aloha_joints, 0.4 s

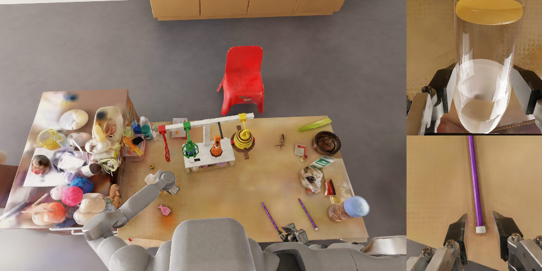R joints -96 0 -21 107 62 22 16, 163 -401 55, 47 20 -86, 39 -92 0, 29. L joints 28 -52 36 -87 59 14 75, 444 271 32, 21 27 -94, -82 57 -1, 53. Camera 32 10 1451, 46 -1 -89, -4 -100 -1
[0.486, -0.905, 0.636, -1.521, 1.024, 0.236, 1.307, 0.60, -1.676, -0.007, -0.361, 1.865, 1.087, 0.375, 0.275, 0.32]

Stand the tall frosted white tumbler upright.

[0.466, -0.906, 0.665, -1.508, 1.013, 0.247, 1.300, 0.48, -1.680, -0.010, -0.365, 1.864, 1.090, 0.371, 0.274, 0.32]
